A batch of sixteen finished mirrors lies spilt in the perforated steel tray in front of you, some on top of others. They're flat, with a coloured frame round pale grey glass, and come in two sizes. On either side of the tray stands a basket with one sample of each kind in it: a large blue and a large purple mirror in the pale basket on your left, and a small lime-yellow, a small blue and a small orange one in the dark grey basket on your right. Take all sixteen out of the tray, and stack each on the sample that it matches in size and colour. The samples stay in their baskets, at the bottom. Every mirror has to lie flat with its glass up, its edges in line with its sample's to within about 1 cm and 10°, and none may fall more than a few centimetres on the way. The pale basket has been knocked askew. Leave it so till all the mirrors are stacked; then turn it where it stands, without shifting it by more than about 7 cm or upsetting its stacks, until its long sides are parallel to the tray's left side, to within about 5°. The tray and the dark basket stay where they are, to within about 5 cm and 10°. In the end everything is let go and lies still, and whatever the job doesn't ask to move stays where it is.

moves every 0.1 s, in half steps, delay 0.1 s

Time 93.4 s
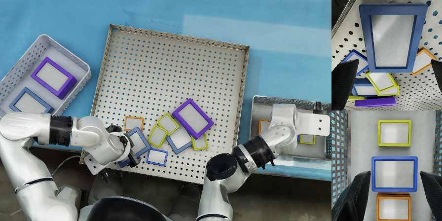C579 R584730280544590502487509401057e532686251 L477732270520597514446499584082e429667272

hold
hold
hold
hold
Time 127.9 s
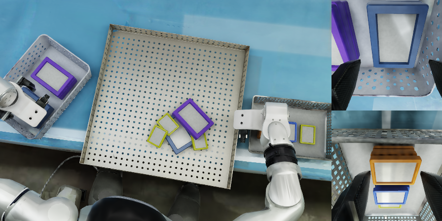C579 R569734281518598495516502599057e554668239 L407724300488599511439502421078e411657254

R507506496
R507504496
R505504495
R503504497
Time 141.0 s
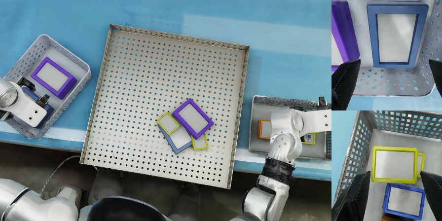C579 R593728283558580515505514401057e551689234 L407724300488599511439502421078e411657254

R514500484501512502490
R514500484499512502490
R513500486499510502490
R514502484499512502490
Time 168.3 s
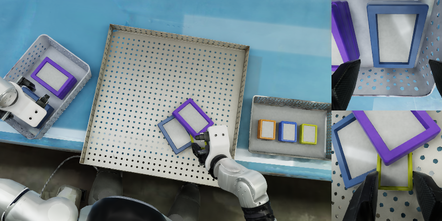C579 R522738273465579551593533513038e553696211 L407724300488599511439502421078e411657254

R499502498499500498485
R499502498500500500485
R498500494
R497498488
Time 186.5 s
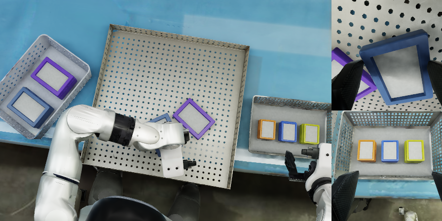C579 R582709264500577564599508489084e561666196 L503732273499600504401499489070e458669276

L506490500
L506490500
L506494498
L504496499
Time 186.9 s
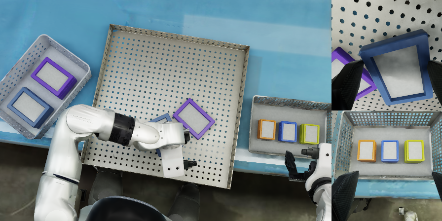C579 R582709264500577564599508489084e561666196 L503731273500600504401500489070e458669276

hold
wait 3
L481496513498496499490
L460492527497492495490
L443490536495490491490
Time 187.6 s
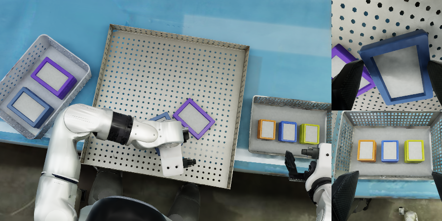C579 R582709264500577564599508489084e561666196 L500730276500600504401501485070e454668276

L442490530494492491490
L441486526494494491490
L440484524494494491490
L438482523494492491490
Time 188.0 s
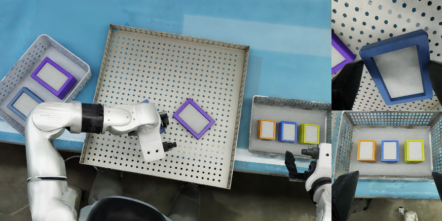C579 R582709264500577564599508489084e561666196 L488727283505600502403505478070e441665276

L437480521494492493490
L437478519495492495490
L436478517495492495490
L434480518495492495490
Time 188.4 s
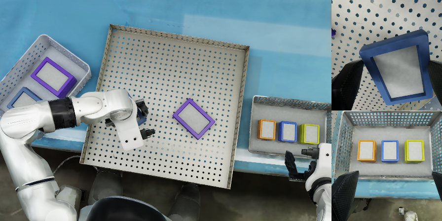C579 R582709264500577564599508489084e561666196 L476722288508600501404508472070e430661272

L432480518497490497490
L432480516498490499490
L429480515498490499490
L427486513498490501490
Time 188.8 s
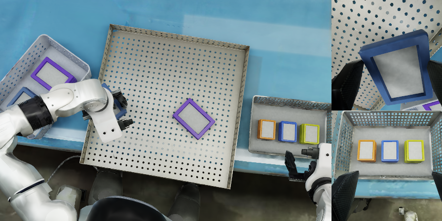C579 R582709264500577564599508489084e561666196 L464718293509600502407510466070e422658267

L425492514498488501490
L423498513499488502490
L421502513499488502490
L420508511501488504490
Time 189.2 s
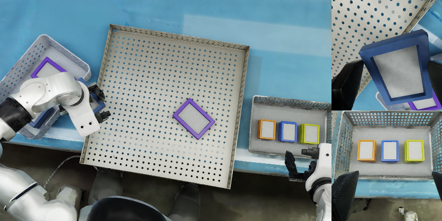C579 R582709264500577564599508489084e561666196 L451716296509600503409509459070e416656262

L416512510501488504490
L415514508500488506490
L413514509500488506490
L412514505500486506490
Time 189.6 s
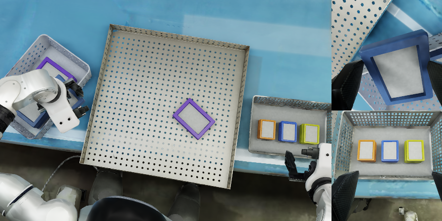C579 R582709264500577564599508489084e561666196 L437717298506600506412508454070e414656258

L411516501500486506490
L439512498499490504490
L445514494499490504490
L445518490497490505490
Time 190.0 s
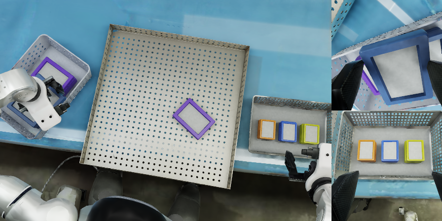C579 R582709264500577564599508489084e561666196 L427718299505600507414508449070e413656257

L441520489497490505490
L454514492497492505490
L462514490497492505490
L465516487495494503490
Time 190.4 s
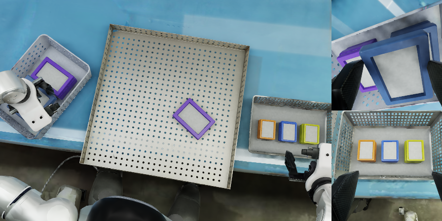C579 R582709264500577564599508489084e561666196 L420720299502600508416506446070e412657257

L467518484495494503490
L469516485495494503490
L472514487495494503490
L470514487495494503490
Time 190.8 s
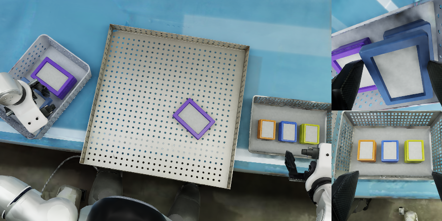C579 R582709264500577564599508489084e561666196 L417721298502600507417506445070e412657257

L472514487495494503490
L475514486495494503490
L480510487497496503490
L484508488497496503490
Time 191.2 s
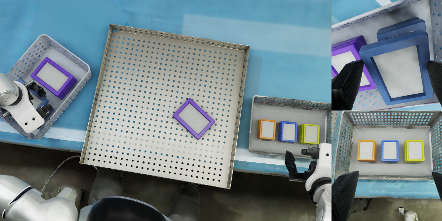C579 R582709264500577564599508489084e561666196 L415722298502600506417505444070e412658257

L485508490497496503490
L487508489495496503490
L485506490495496503490
L490504492
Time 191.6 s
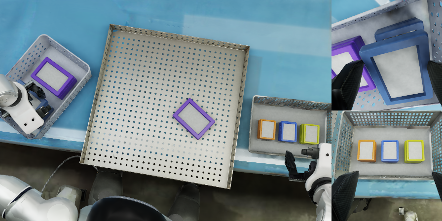C579 R582709264500577564599508489084e561666196 L414723297501600506418504443070e412658257

L495504495
L499502496
hold
hold
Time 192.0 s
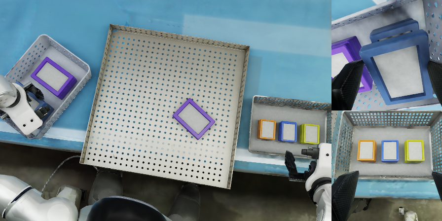C579 R582709264500577564599508489084e561666196 L414723297501600505418503443070e412658257

hold
hold
L498518499
L497534497
L495540497
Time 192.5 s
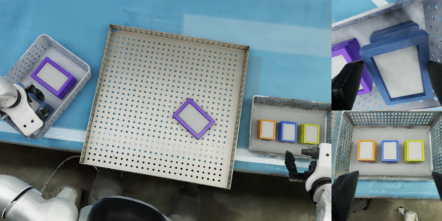C579 R582709264500577564599508489084e561666196 L414726296502600504418504443070e412659257

L494532502
L497522503
L495516503
L494508502
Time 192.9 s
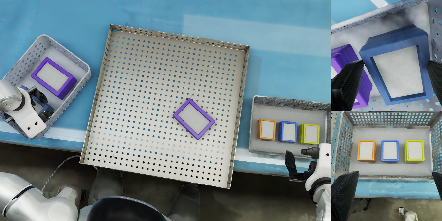C579 R582709264500577564599508489084e561666196 L414731296502600504418504443070e413661258

L496504501
hold
hold
L498500499501500502516
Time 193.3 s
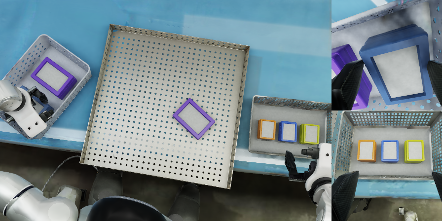C579 R582709264500577564599508489084e561666196 L414731296502600504418504443070e413661258

L498500499501500502516
L498500499501500502512
hold
hold
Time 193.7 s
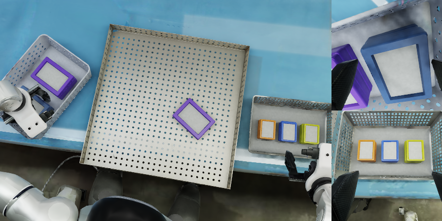C579 R582709264500577564599508489084e561666196 L414731296501600505418504443084e413661258

hold
hold
L500492500
L500482500
L501466502
